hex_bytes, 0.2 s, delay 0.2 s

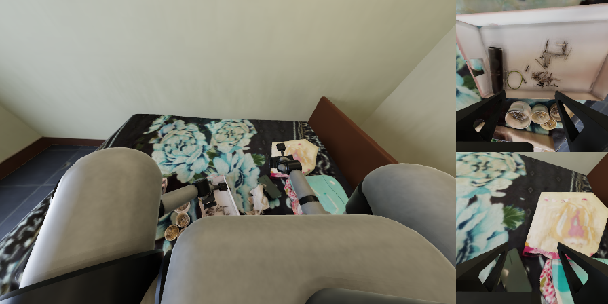R 335 623 522, 13 67 74, 98 -21 1, 89. L -90 707 305, 8 99 9, 31 6 -95, 89. Base. Camera 824, 1 73 68, 100 -2 0

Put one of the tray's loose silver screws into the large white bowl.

8008008008008008000258378738267B07DD867021800800800
